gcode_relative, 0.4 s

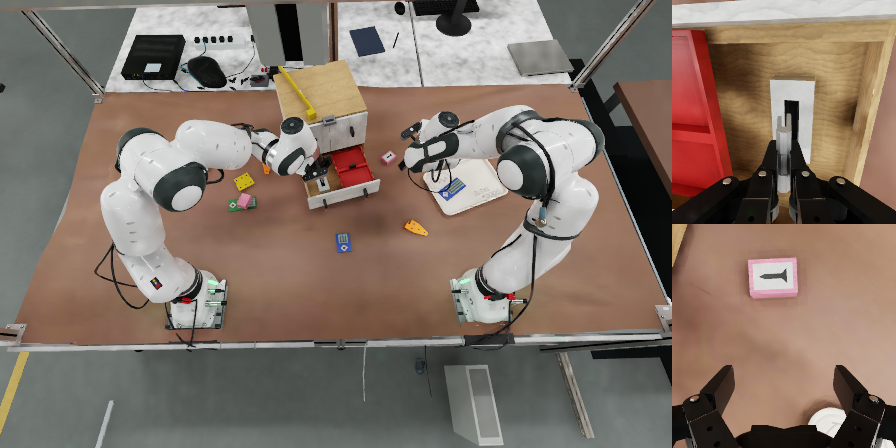R 505 -299 75, 21 15 -97, 60 -80 0, 88. L 444 70 103, 15 -17 -97, -25 95 -21, 11. Camera -274 -8 1192, 41 1 -91, -1 -100 -2

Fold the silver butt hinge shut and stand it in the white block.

T1 G91 G1 X-0.1 Y-0.6 Z-0.3 A0.0 B0.0 C0.0 S88.0
T2 G91 G1 X1.2 Y0.3 Z-14.4 A0.0 B0.0 C0.0 S0.0
